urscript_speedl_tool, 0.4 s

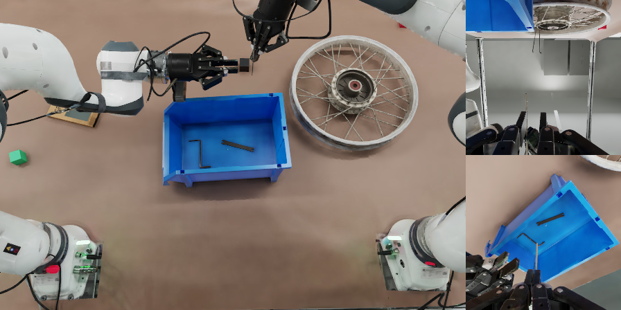R 50 721 525, -31 87 -39, 78 0 -63, 2. L -7 775 534, 100 1 2, -2 1 100, 17. Camera 1065, -1 94 33, 100 1 0

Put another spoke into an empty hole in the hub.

speedl(in_tool([0.001, 0.000, 0.001, 0.00, 0.00, 0.00]), a=5) # right
rq_move(255) # right
speedl(in_tool([-0.001, 0.001, 0.000, 0.00, 0.00, 0.00]), a=5) # left
rq_move(207) # left
